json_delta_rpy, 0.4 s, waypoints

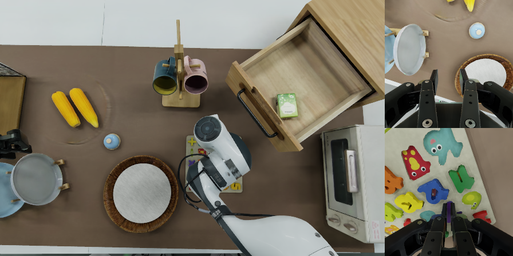R 516 -131 22, -12 -23 -97, 88 -47 0, 8. L 496 408 351, -10 0 -99, 36 -93 -4, 35. Camera 481 -15 859, 15 0 -99, 1 -100 0

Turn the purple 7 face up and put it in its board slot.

{"right": {"position": {"x": 1.8, "y": 1.4, "z": 0.3}, "rotation": {"roll": -0.1, "pitch": 0.0, "yaw": -0.1}, "grip": 0.00}, "left": {"rotation": {"roll": 0.0, "pitch": -0.1, "yaw": -0.1}, "grip": 0.41}}
